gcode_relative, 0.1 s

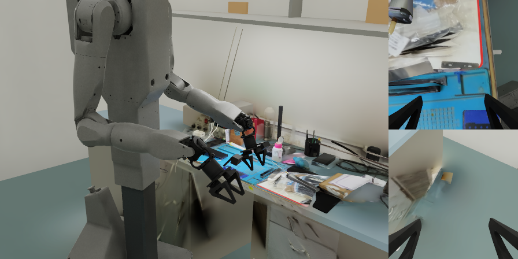R 593 -297 226, 78 -8 -62, 0 -99 13, 89. L 494 288 66, 41 -18 -89, -41 -91 0, 80. Base. Camera 958 -1394 879, -40 85 -34, 90 43 0

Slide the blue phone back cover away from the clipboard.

T2 G91 G1 X-23.8 Y0.6 Z-4.0 A0.1 B0.4 C0.0 S86.3
